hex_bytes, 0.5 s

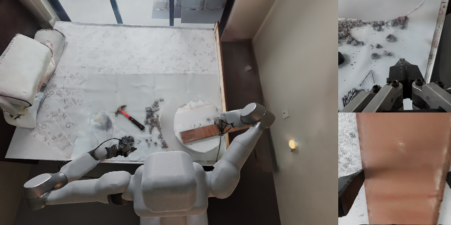R 371 1380 373, 0 100 0, 24 0 -97, 96. L -269 1290 201, 59 78 22, 35 0 -94, 0. Camera 1487, -2 93 36, 100 2 0

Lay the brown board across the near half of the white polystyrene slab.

8038067FC7FB7FA7E6000800800800800800800FFF
